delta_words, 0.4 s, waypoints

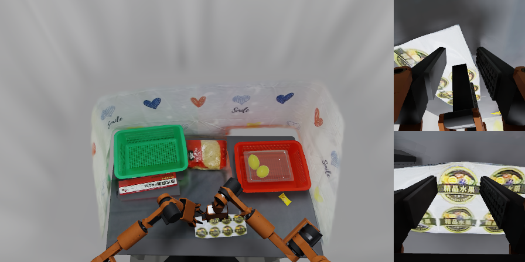R 101 1318 286, -1 100 0, 100 1 7, 51. L 39 1310 291, 44 90 0, 20 -10 97, 36. Camera 1330, 1 87 50, 100 -2 0

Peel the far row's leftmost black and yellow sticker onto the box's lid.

R right 3 up 21 near 1 tipaway 0 close 4 L right 1 open 1
